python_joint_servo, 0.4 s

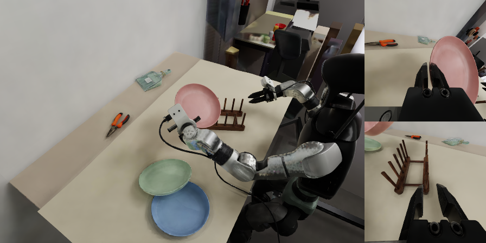R joints -4 -33 -26 -28 15 51 47, 301 -218 92, 79 41 -45, 48 -88 4, 25. L joints -62 28 9 30 -27 54 -33, 464 119 172, 75 -60 -27, -47 -78 41, 4. Camera 93 643 753, 40 -60 -69, -83 -56 0
right.servo_j([-0.066, -0.576, -0.453, -0.482, 0.265, 0.894, 0.820])
right.gripper.move(0.025)
left.servo_j([-1.087, 0.490, 0.165, 0.516, -0.469, 0.934, -0.577])
left.gripper.move(0.004)

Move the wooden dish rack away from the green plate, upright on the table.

right.servo_j([-0.053, -0.569, -0.446, -0.468, 0.271, 0.903, 0.827])
right.gripper.move(0.026)
left.gripper.move(0.000)
